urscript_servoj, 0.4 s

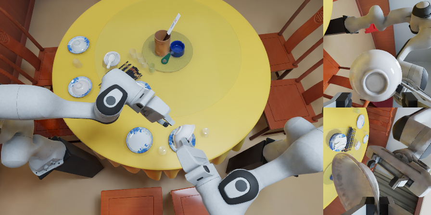R joints 58 0 -13 -111 -83 93 39, -51 -80 538, 90 42 -13, -9 46 89, 5. L joints -35 2 0 -107 -81 140 51, 20 -18 525, -54 -76 -35, -21 -28 94, 58. Camera -225 -5 1264, 39 2 -92, 1 -100 -1
servoj([1.0169, 0.0042, -0.2288, -1.9343, -1.4481, 1.6195, 0.6829]) # right
rq_move(239) # right
servoj([-0.6148, 0.0350, 0.0046, -1.8744, -1.4129, 2.4450, 0.8923]) # left
rq_move(66) # left

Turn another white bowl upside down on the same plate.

servoj([1.0172, 0.0146, -0.2305, -1.9236, -1.4465, 1.6181, 0.6819]) # right
rq_move(255) # right
servoj([-0.6149, 0.0295, 0.0045, -1.8811, -1.4133, 2.4464, 0.8931]) # left
rq_move(61) # left
